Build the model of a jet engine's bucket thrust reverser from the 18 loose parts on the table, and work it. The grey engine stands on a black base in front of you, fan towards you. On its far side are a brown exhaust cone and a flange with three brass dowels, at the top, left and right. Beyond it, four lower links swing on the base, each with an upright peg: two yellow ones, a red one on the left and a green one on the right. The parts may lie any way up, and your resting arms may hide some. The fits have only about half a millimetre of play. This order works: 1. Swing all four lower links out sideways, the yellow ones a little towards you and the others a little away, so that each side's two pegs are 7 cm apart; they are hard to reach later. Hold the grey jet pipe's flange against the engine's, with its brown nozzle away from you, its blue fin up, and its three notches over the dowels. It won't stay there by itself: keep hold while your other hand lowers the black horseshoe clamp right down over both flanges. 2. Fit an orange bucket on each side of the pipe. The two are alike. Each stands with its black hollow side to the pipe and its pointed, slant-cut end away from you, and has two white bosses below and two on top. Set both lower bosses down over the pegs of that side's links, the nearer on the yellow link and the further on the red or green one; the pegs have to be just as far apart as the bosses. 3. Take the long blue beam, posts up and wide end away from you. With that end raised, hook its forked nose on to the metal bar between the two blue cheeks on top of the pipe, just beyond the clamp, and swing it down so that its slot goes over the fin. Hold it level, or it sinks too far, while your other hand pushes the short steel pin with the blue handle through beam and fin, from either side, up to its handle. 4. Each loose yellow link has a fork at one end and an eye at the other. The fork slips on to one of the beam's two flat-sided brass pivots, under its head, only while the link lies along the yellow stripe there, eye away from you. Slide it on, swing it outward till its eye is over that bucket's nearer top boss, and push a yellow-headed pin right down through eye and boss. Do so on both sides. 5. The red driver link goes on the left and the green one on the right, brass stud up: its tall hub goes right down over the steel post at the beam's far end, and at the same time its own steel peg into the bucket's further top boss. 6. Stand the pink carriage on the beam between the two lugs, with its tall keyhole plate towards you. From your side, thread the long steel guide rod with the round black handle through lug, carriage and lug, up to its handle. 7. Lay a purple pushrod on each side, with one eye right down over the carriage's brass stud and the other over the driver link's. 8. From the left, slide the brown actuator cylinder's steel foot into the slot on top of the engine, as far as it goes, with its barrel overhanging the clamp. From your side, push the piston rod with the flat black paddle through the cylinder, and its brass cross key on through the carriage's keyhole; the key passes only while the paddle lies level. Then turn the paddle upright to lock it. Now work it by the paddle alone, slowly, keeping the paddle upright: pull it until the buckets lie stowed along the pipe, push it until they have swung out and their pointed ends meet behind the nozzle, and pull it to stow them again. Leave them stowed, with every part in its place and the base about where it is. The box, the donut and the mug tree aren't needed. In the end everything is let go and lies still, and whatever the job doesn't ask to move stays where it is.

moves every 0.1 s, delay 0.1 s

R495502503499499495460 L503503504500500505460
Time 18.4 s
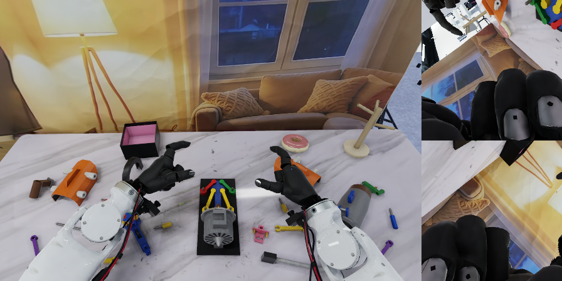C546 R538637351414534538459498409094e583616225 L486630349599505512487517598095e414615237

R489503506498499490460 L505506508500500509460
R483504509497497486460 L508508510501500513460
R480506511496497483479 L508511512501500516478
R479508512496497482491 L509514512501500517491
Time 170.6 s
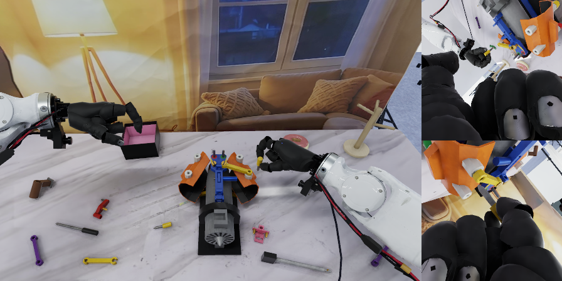C546 R530625354413549496504499400010e604594250 L454595346580536452543520588043e388576263

R489492505499503504494
R491492504499502503494
R496497503
R499501502
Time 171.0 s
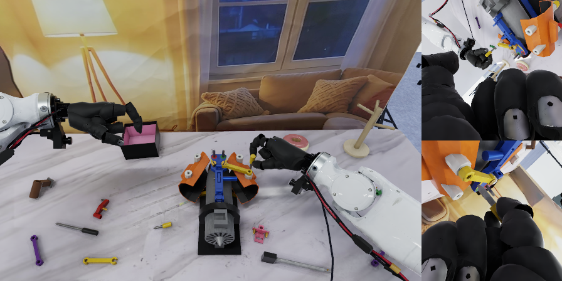C546 R527624355411546496502497400010e603595250 L454595346580536452543520588043e388576263

R500503502
R500504502
R500504502
R500501502
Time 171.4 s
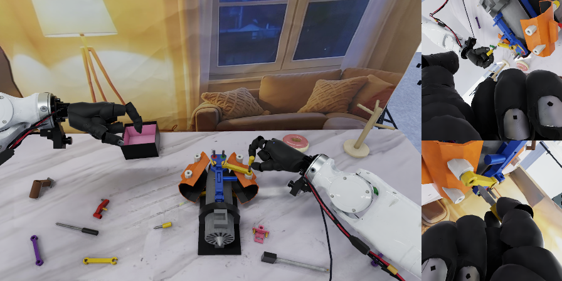C546 R527626355411546496502497400010e602596251 L454595346580536452543520588043e388576263

R500498502
R501497502
R501497502
R500497502
R500498502
R500498502
R501498501
R501498501
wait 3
R500499501500499499494
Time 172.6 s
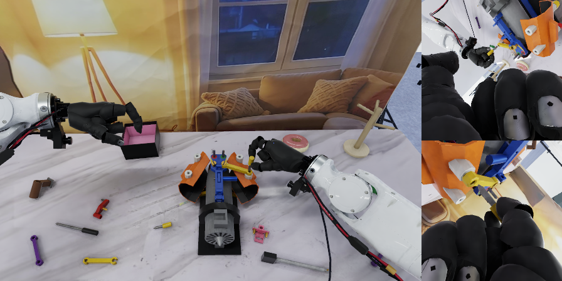C546 R527626355411545497502497400010e602596251 L454595346580536452543520588043e388576263

R500498503498499497494
R500502502
R499506500
R498511498
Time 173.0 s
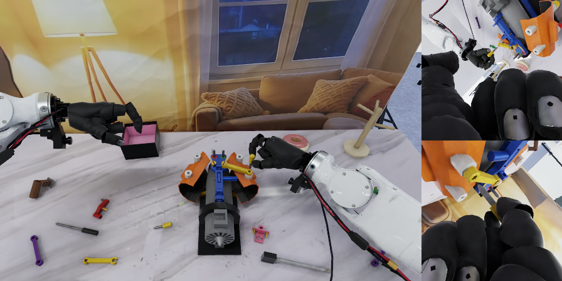C546 R527626356412547496502495400010e602595252 L454595346580536452543520588043e388576263

R499512499
R499513498
R499513498
R498509498
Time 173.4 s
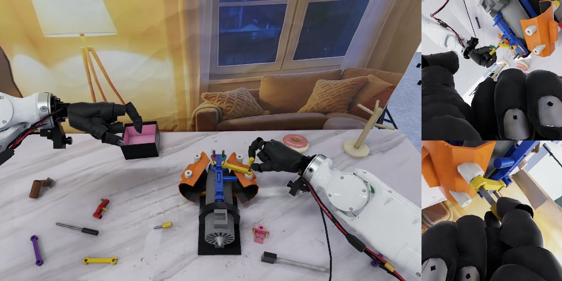C546 R527629356412548496502496400010e601596252 L454595346580536452543520588043e388576263

R498508498
R499509498
R499510498
R499511498
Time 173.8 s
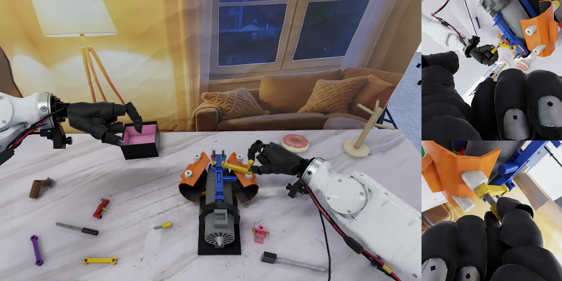C546 R527631356412548496502496400010e600597252 L454595346580536452543520588043e388576263

R499511498
R499508498
R499505498
R499503498
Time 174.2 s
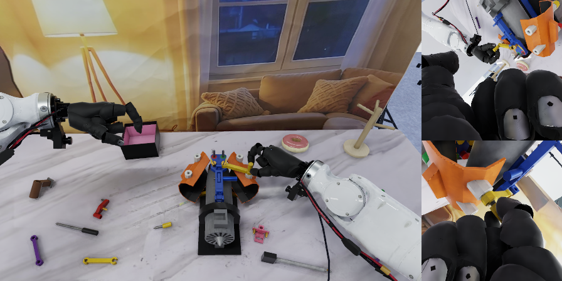C546 R527634356412548496502495400010e599598252 L454595346580536452543520588043e388576263

R499503498
R499503498
R499503498
R499502499
hold
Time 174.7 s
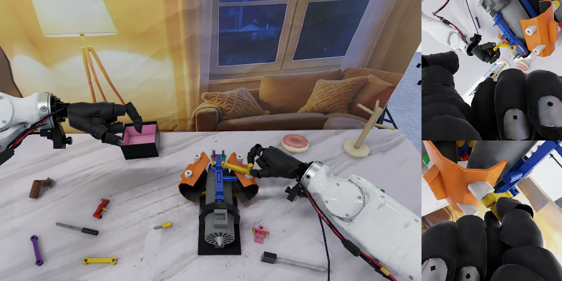C546 R527634356412548495502495400010e599598252 L454595346580536452543520588043e388576263

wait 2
L501502499e501501500
L505507498499501502500e502504500
L510516495498501503500e503508500
L516523492498501504500e505513498
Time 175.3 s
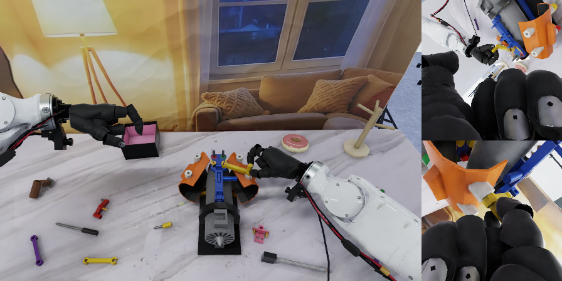C546 R527634356412548495503495400010e599598252 L455598346579537451543522587043e388578263

L519531489498501505500e506517496
L522535487497501505500e508521495
L523539484497501506500e510524493
L525541483498500506500e512527490
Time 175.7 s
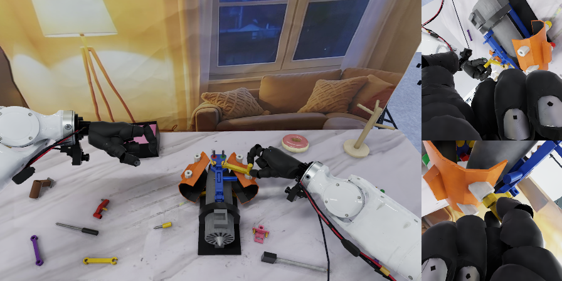C546 R527634356412548496502495400010e599598252 L462613341575543450541529586043e391585261

L525543482498499506500e513529486
L523544481498497507500e514531482
L520543481499495507500e515531478
L517541482501494507500e516531473
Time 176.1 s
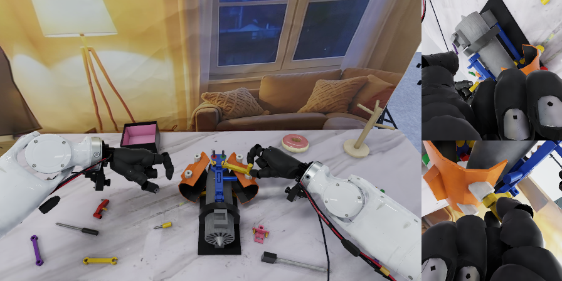C546 R527634356412548496503495400010e599598252 L469628336571551452534534587043e396595255

L512539483502492507500e517530469
L507536485502489507500e517529465
L500535486502486508500e518527461
L492532487503484509500e519523458
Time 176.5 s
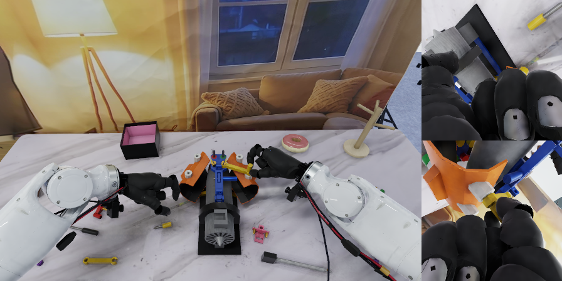C546 R527634356412548495503495400010e599598252 L472646330569564466514534593043e403607241

L483529487503483509500e519520455
L474526486503482510500e519516454
L466524485503480511500e518511453
L458520483503479512500e518507453
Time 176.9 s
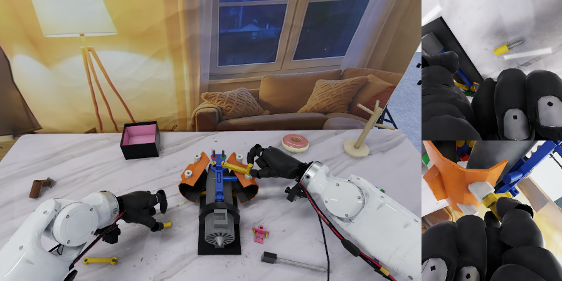C546 R527634356412548495503495400010e599598252 L460657326563576489483528595043e410614224

L452517480502480513500e518503453
L448513477502480513500e518500456
L446510475502481514500e517496458
L446507472501482514500e515494461
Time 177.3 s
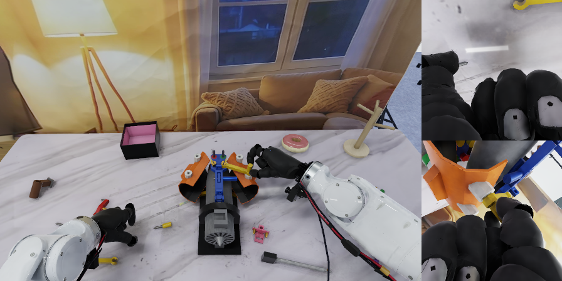C546 R527634356412548495503495400009e599598252 L442662320549587506456519588043e416615208

L448503472501484514500e514492465
L452499472501486513500e512492469
L459497474500488511500e510492474
L467497478500491509500e508493480
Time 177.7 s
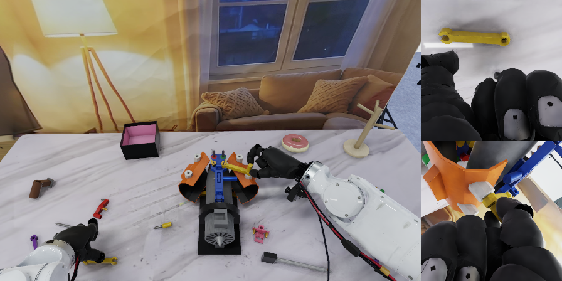C546 R527634356412548495503495400009e599598252 L421663310528595516436506576043e421612195

L476497484500493507500e507494486
L486498490500496504500e504497491
L496499495e502498496
L499500498
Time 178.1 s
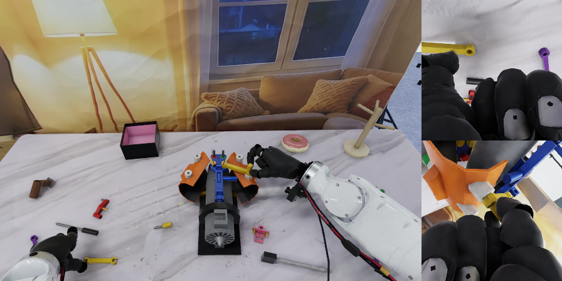C546 R527634356412548495503495400009e599598252 L412662305518597518429500571043e423610190

hold
hold
hold
R500500500500500500519 L500505501500500500487
R500500500500500500519 L501510503501500500487
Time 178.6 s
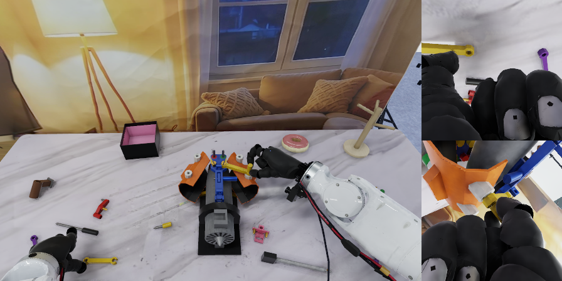C546 R527634356412548495503495400010e599598252 L412662304518597519429500571041e423610190

R501500500500500500512 L503517505501500500494
R502498500 L505520505501500499500
R503500500 L505520505
R505502500 L504518504
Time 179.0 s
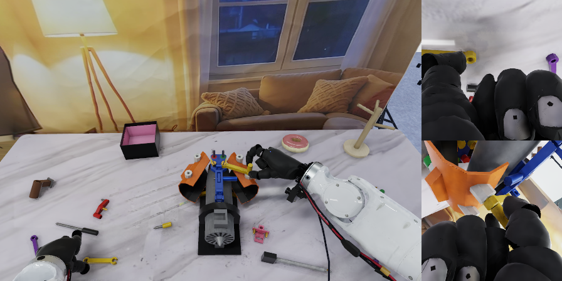C546 R527635355412548495503495400021e599598252 L413668306518596520429499571031e425611191

R506498501 L504515504
R506493501 L503512503
R508488502 L504508504501500500490
R509486502 L505505505501500500490
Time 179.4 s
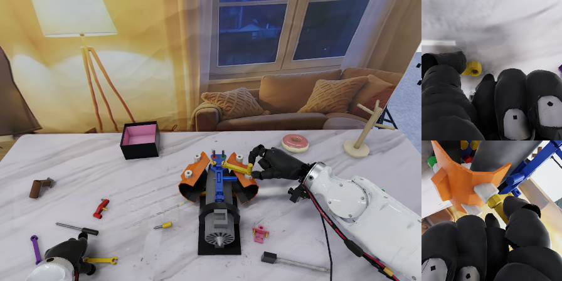C546 R529635355412548495503494400021e600597252 L414674307519596520429499571028e426612193

R512482503 L504502504500500500477
R513478503 L502502502499500500481
R514475499501497501522 L501501501500500500491
R513474494501494502522 L501501500500500500491
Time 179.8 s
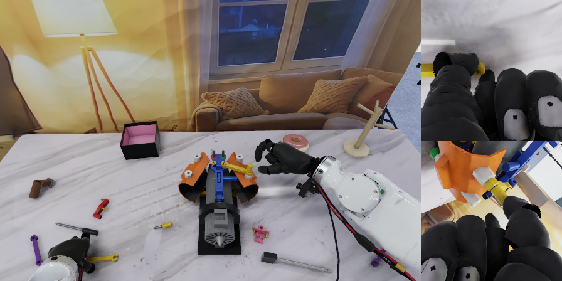C546 R533629355412547494504494400026e603594251 L415674309518596521429498571013e426613194

R518473489500493502511 L501501500500500500491
R522473485500492502500
R519480489501494501500
R519483488500494502500
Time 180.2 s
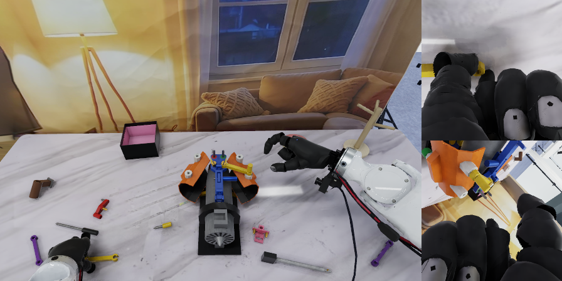C546 R540620350412545484514493401042e608589249 L415674309518596521429498571013e426613194

R523482483499492503500
R524484486500494501500
R521488489500495501500
R518490488500495502500
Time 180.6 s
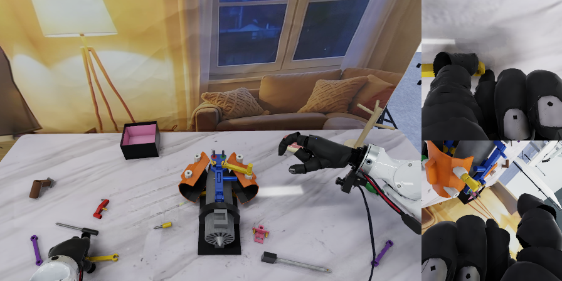C546 R548614343413542474525492403042e612585247 L415674309518596521429498571013e426613194

R517492491500496501500
R513494492500496500500
R508495496e500502498
R507496497e499504496
